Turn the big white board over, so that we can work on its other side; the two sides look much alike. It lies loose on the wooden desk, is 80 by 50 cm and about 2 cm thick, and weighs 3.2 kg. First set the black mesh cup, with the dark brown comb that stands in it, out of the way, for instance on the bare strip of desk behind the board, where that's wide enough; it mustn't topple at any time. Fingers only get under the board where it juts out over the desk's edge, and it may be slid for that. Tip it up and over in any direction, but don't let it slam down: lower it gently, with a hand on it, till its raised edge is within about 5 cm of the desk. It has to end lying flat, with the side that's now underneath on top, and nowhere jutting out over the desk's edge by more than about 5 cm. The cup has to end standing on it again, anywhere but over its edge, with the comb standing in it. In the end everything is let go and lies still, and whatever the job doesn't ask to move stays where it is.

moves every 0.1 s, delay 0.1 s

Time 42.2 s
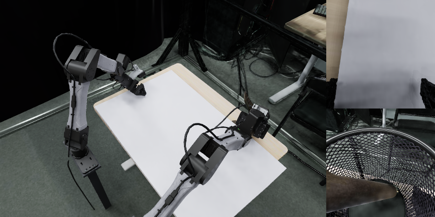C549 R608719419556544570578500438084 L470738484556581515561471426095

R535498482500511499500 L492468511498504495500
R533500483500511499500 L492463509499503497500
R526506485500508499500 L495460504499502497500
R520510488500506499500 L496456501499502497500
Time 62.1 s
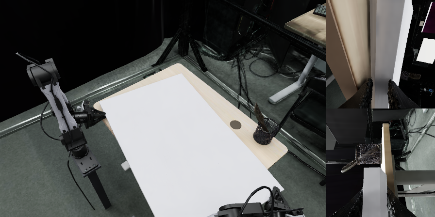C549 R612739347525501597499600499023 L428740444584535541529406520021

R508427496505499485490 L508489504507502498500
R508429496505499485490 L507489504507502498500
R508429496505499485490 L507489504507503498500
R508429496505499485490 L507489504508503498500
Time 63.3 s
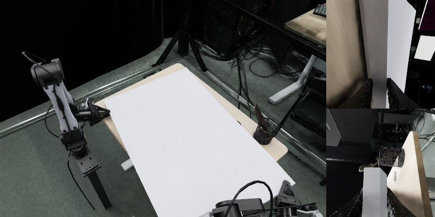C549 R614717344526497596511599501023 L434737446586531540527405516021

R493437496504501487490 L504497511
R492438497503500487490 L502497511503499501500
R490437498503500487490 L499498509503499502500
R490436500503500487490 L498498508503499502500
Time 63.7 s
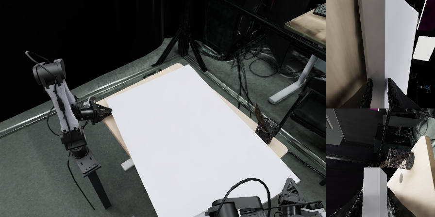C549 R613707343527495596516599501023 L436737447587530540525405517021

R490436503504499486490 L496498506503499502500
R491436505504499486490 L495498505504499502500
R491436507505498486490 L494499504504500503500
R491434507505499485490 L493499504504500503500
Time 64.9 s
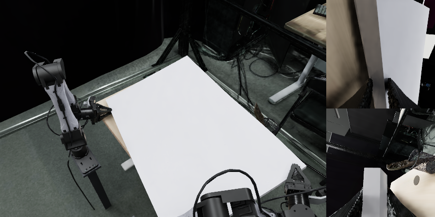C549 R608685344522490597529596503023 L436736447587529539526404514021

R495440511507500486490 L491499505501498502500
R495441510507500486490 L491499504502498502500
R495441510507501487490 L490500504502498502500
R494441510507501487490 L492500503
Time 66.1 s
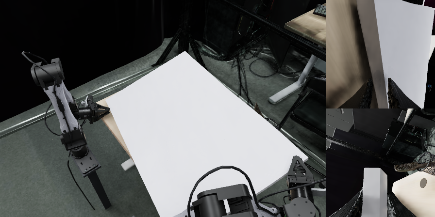C549 R607674347518487598536593505023 L433735448586530541527405513021

R502478500505504494490
R505492497504504497490
R508501495503505499490
R509503496503505500490
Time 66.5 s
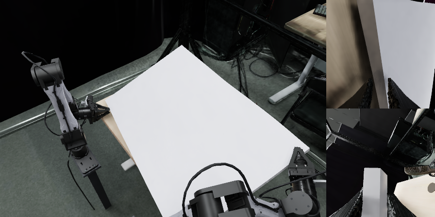C549 R605666348515484598541591508023 L433735448586530541527405513021

R509504496503505500490
R509504496502505500490
R509504496502505500490
R509504496502505500490
R509504496502505500490
R509504497502505500490
R509504497502505500490
R509504496502505500490 L500501501
R509503496502505500490 L501501502
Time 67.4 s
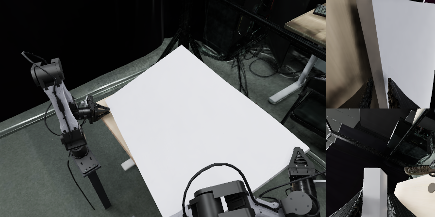C549 R605666348515484598541591508023 L433735448586530541527405513021

R508502497502504499490 L503501503
R508502497502504499490 L505500505
R507501497503504499490 L507500506
R508500497503504499490 L510500506
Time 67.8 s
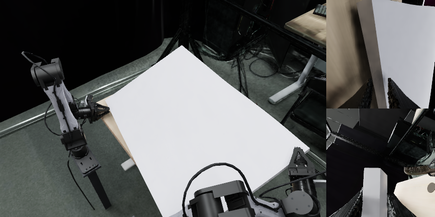C549 R605667349515484598541591508023 L433735449586530541526405513021

R508500496502504499490 L513501506
R509500496502504499490 L514501507
R509499495502504498490 L515500510
R509499494502503498490 L519500511
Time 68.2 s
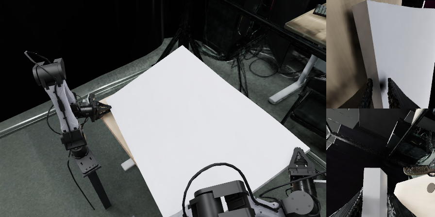C549 R605667348516484597541591508023 L435735451586530542527405515021

R509498494502503498490 L521499513
R509498494501502498490 L522499514
R508496494501501497490 L522499514
R506494495501501497490 L521499513
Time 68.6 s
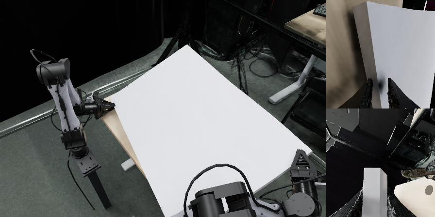C549 R607668347519484597541591507023 L440735455585532541528405515021

R505493496501500497490 L520500513
R504491497500499496490 L520500513
R503491498500499496490 L520500514
R503491498500499496490 L520499516
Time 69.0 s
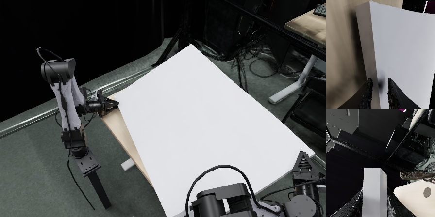C549 R609668346521483596541591507023 L444735458585532541527405516021

R502492497499498496490 L520499517
R501492498499498496490 L520498518503500499500
R501492498499497496490 L520498518504499500500
R500493499499497496490 L519498518504499500500
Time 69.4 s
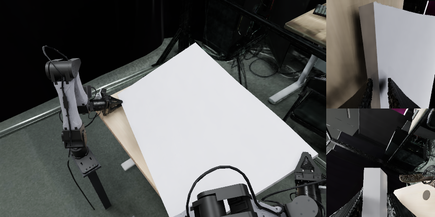C549 R610668345523482596542590507023 L448735461586532540527405518021

R499493499499497496490 L519498519505500500500
R498493499499496496490 L519497520505500500500
R497493500499496496490 L520497520506500500500
R497493500499496495490 L520497520506499500500
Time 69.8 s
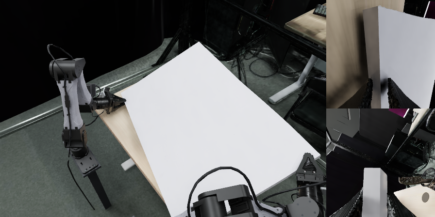C549 R612668344524481595543590507023 L452736464586533540527406519021

R496492500498495495490 L520496520506499500500
R496492501498495495490 L520495520506500499500
R495492501498494495490 L520495521507500499500
R494492501497494495490 L521495521507500499500
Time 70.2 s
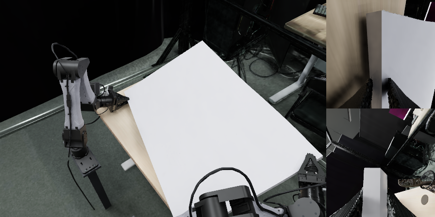C549 R613667343526480595544589507023 L456736467586533540528406520021

R493493501497494496490 L521495520507499500500
R493493501496493496490 L521494520507499500500
R492494502496493496490 L522494521507499499500
R492494503495492496490 L522494521507500499500
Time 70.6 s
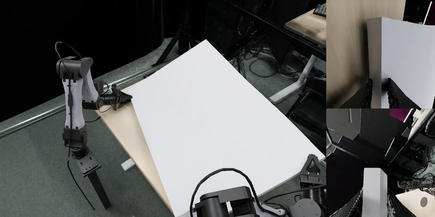C549 R614667342527479594546589507023 L460737470585534540528406520021

R491495504495492496490 L522494521507499499500
R491496504495492496490 L522494521507499499500
R490497505495492496490 L522494521507499499500
R490497505495492496490 L523494521507499499500
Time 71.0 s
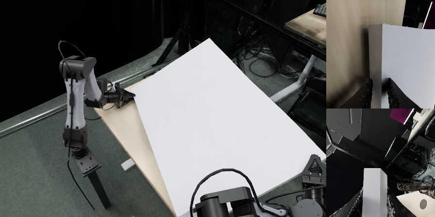C549 R615666341528479594547588506023 L463737474585534539528406520021

R490497505495491496490 L523495521507499499500
R490497504495491495490 L523494521507499498500
R488497505495491496490 L523494521507499498500
R487499504495492496490 L523494521507499498500
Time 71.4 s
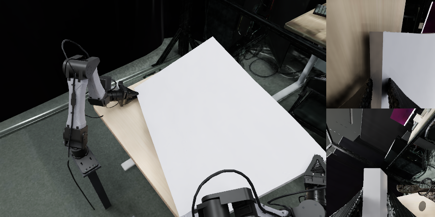C549 R616665341528478594548587506023 L467738478585534539529406520021

R486502505495492497490 L523493521507499499500
R487502505494492497490 L524493521507499499500
R487502506494491497490 L525493521507499498500
R487503508494491497490 L526492521507499498500
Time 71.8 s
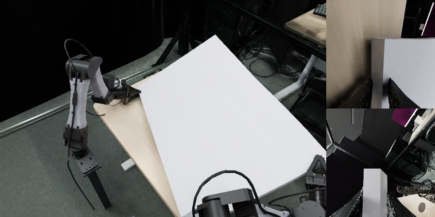C549 R617664340528477593550586506022 L471738481585535539529406520021

R487504508493491497490 L526492521507499498500
R487507508493491498490 L526492520507499498500
R488509508493490498490 L526492519507500498500
R488509508493490498490 L527493519507500498500
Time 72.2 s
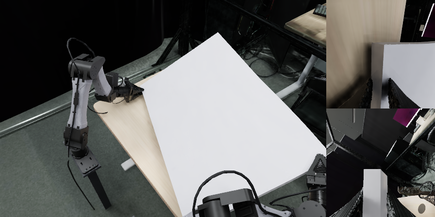C549 R617662340526477594552585506022 L474738485585535540529407520021

R488510509493491498490 L528493519507500497500
R487510509493492498490 L528493518507500497500
R488509509493492498490 L529493517507500497500
R488509510493492498490 L529493516507500498500
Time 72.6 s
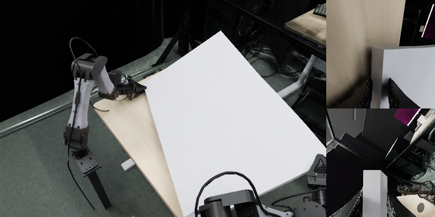C549 R616662339524477594554584507022 L478738490585535540529406520021

R489509510493492498490 L530493516507500497500
R489509511493493498490 L531493515506501497500
R490509511493493498490 L532493515506501497500
R490510511493493498490 L532493514506501497500
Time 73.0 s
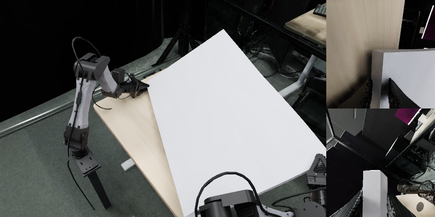C549 R616661340523478595555583506022 L481738494584535541530406519021

R490509511494493498490 L533494513506501497500
R491508512494493497490 L533494512506501497500
R491508512494493497490 L534494512506502497500
R491508512494493497490 L534494512506502497500
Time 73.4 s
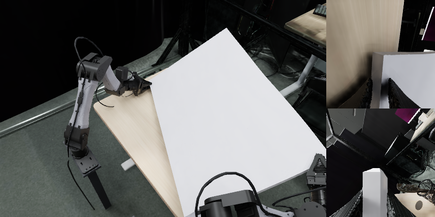C549 R616661340522478595556583506022 L485739498584535542530407519021

R491509512494493497490 L534494512506502497500
R491509513494493497490 L534495511506502497500
R491510513494493497490 L533495509506502497500
R491510513494494497490 L532495507505502497500
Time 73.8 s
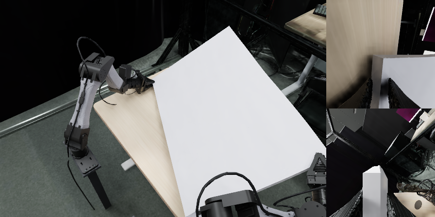C549 R615661340520479596558581506022 L488739502584536542530407519021

R491510512495494497490 L527495503505502496500
R492510512495494498490 L522494499505502496500
R492510512495494498490 L510492492506502496500
R492510512495495498490 L500489487506502496500
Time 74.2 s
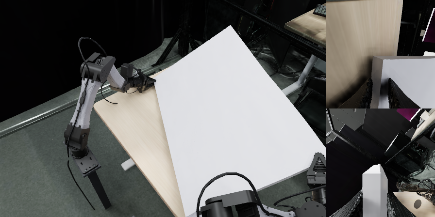C549 R615661340519480596558581506022 L490739504584536542530407519021

R492510511495495498490 L488487481506502496500
R492510511496495498490 L478484478505502497500
R493509510496495499490 L484482486506502497500
R494508510496496498490 L490482497508501497500
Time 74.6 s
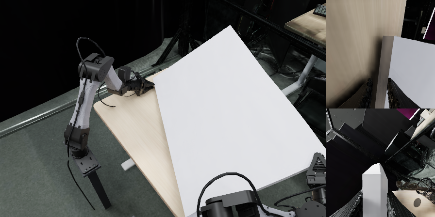C549 R615661340518481597558581506022 L486739497584537540530407521021

R494505509497497498490 L500483502509501497500
R495503507498498498490 L504485500508502497500
R496501505499499497490 L504486500508502497500
R498500502 L504486500508502497500
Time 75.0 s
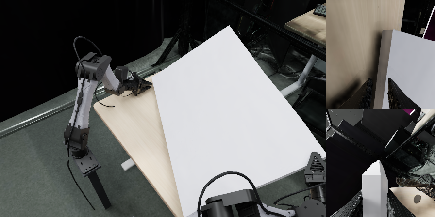C549 R614663342515483597557582506022 L484738497584536540530407521021

L503487500507501498500
R500499497 L503489501506501498500
R501498496 L502492501504500499500
R501498496 L501495501
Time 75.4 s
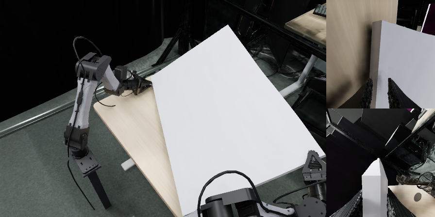C549 R613663344513484598557582506022 L484735497585532541528405516021

R501498496 L501499500
R501498496
R501498497 L500502500
R501498497 L499502501
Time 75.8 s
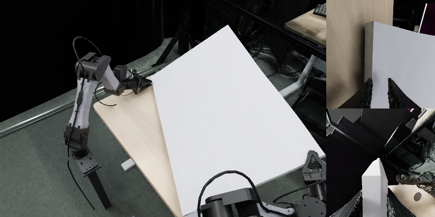C549 R613664344513484598557582506022 L484734497586531541527405514021

R501498497 L499502501
R500497497501502498490 L499502501
R500497497501502498490 L499502500
R500497497501501497490 L500502500
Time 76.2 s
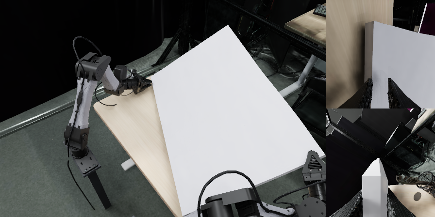C549 R613664344513484598557582505022 L484734497586531541527405514021

R500495497501501497490 L499502500
R499494498501501496490 L499502501
R499494498501501496490 L499502500
R499492498501501496490 L494493494499500500479
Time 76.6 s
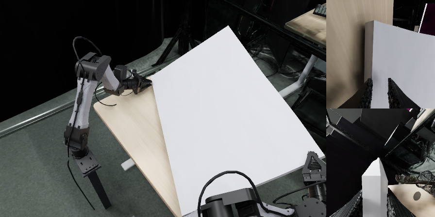C549 R613665344514485598556583505022 L484734497586531541527405514021

R498491498501501496490 L490484488499500500479
R497488499501501496490 L491476474503503504494
R496485500501501496490 L494473465506507507500
R495481501502501496490 L499478455509511511500
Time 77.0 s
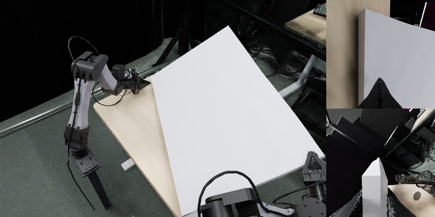C549 R613665344514485598556583505022 L482728492586531541529405512000

R493476501502500496490 L504486449510514514500
R491470503502500494490 L508494442510517517500
R489464504502500493490 L512498439511518519500
R486459505502499492490 L511499439512518521500
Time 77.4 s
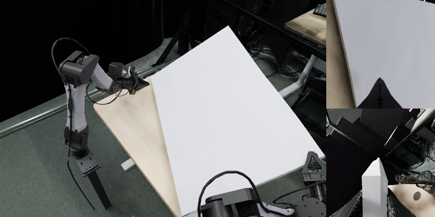C549 R613665344514485598556583505022 L483719477587536535540409495000

R484453507502499490490 L509500440512517522500
R482447508503499489490 L507502441512517522500
R480442509503498487490 L505504441511516523500
R478436510503498486490 L503506441511515523500
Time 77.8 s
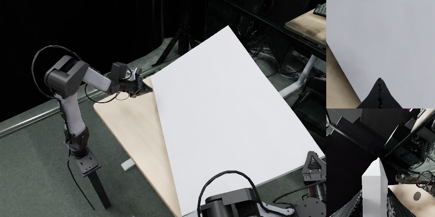C549 R613664344513484598557582505022 L488712459585545526551419471000

R476433511503497485490 L502507441510515524500
R475431511503497484490 L501507442511515524500
R474431512503497484490 L500507444511514524500
R473433511503497484490 L503508446513513520500
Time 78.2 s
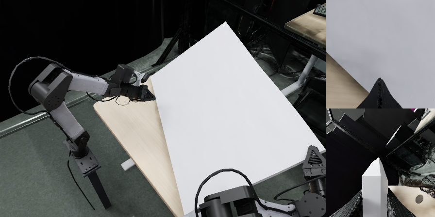C549 R612658346511483598561579507022 L492708440581556518557435450000

R473434510503497485490 L507508448515511516500
R473436510503498485490 L511507451517510511500
R473437509504498485490 L513508453518510509500
R473437509504498485490 L515505457519509506500
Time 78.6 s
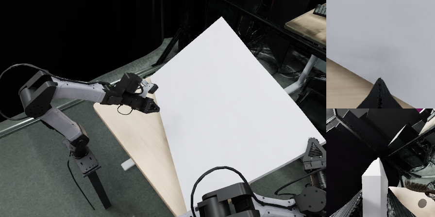C549 R609651348508482598565575508022 L497706420577562514552451430000

R473437510504498485490 L518501460521508504500
R473438510504498486490 L521498461522508501500
R472438509504498486490 L524493462522508499500
R473440509504498486490 L525492464522508498500
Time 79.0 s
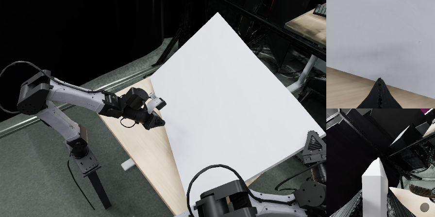C549 R607645350505481598570571510022 L503706402577562513540468414000

R474442509504499487490 L527493464523508498500
R476447507504499489490 L530491465522508497500
R478451506504499490490 L533486465522507496500
R482456505504500491490 L531483473518505495500
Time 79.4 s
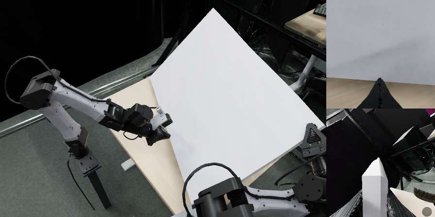C549 R604639352502481598574567512022 L508707386578561513526487404000

R484461503504500492490 L527484479515504495500
R486464502504501493490 L519488492510500496500
R486464502504501494490 L514492498507499497500
R486465502504501494490 L512494501504498497500
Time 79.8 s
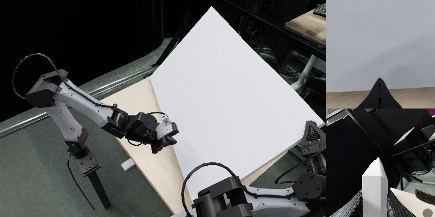C549 R603637352501481598575566512022 L513704379581557515519498402000

R486465502504500494490 L511495501503498497500
R488467502504501494490 L511496500502498497500
R492473501503501496490 L511497499501498498500
R498483498503502499490 L509497499
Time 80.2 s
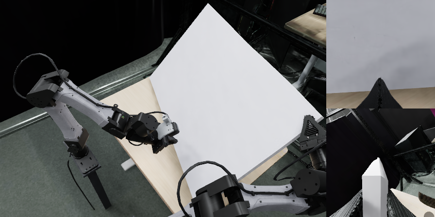C549 R599631353498480598578561514022 L514704379581556517520501402000

R507495496503502502490 L506496499
R515505495503503505490 L503497500
R518510494502503506490
R518510494502503506490
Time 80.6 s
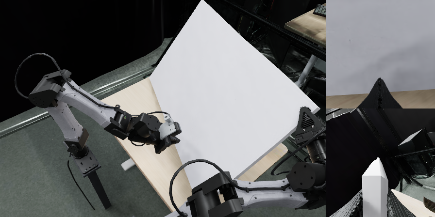C549 R595626355496480598581556515022 L516703379582554518521502402000

R517510494502503506490
R516509494503503506490
R514509496503502505490
R513508497503502505490
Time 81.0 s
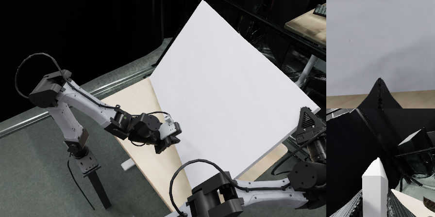C549 R595626355496480598581557515022 L516703379582554518521502402000

R512507497503502505490
R508503497503502504490
R503498498503501502490
R500494499503501501490
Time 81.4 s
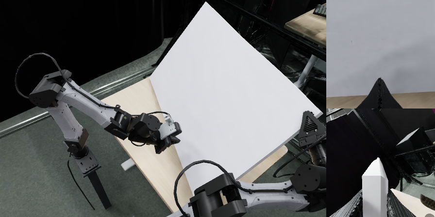C549 R598630354498480598579560514022 L516703379582554518521502402000

R500494499503501501490
R500494499503501501490
R500494499503501501490
R500494499503501501490
R500494499503501501490
R500494499503501501490
R500495499503501501490
R500494499503501501490
R500494499503501501504 L504510501500500501504
R501494499503501501500 L510520503
R501495499503501501500 L514526504
R501495499503501501500 L517524505499500500500
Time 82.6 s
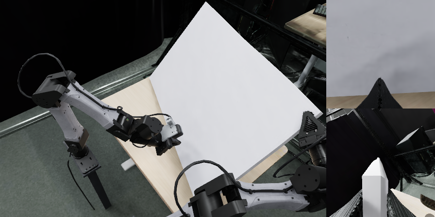C549 R598630354498480598579560514022 L518707379581556519521503402000

R501495499503501501500 L517515505
R501495499 L517509506499500497500
R502494499503501501500 L514500504499501496500
R502494499503501501500 L510495503499501496500
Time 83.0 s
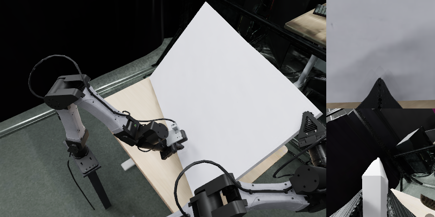C549 R598630354498480598579560514022 L521715380579558520522503402000

R502494499 L508495504499501496500
R503494499502501500500 L508498504500501496500
R503494500502501499500 L510502505500501496500
R503494501503501498500 L511505505501500496500
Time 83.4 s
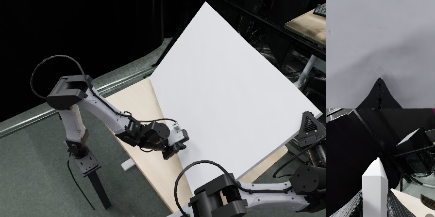C549 R598630354497480598579560514022 L523715380580556519522502402000

R503494501503501497500 L514506506501500496500
R504494501503502495500 L517506507502500495500
R505494501503502494500 L521508509502500493500
R507494502502502494500 L523509509502499492500
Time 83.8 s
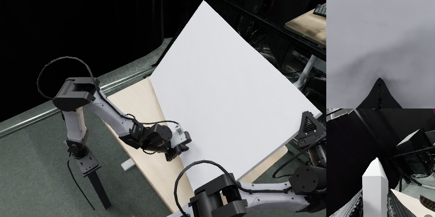C549 R598629354497480598581557514023 L526718380581555520523501403000

R507493503503502493500 L524507510503499490500
R508494503503502494500 L524507511503498490500
R510496503502502494504 L523507512503498490500
R511498503502502495500 L522507512504499490500
